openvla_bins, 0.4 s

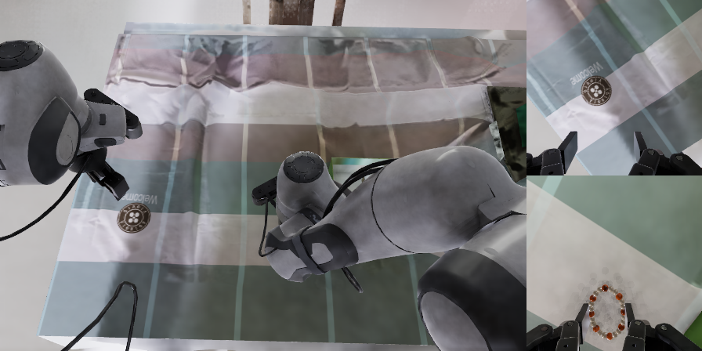R 71 155 983, 1 48 87, 85 -46 24, 41. L -305 20 797, 0 48 88, 80 53 -29, 63. Camera 964, 0 -48 -88

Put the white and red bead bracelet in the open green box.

169 93 89 128 136 144 1 128 128 128 128 128 128 179
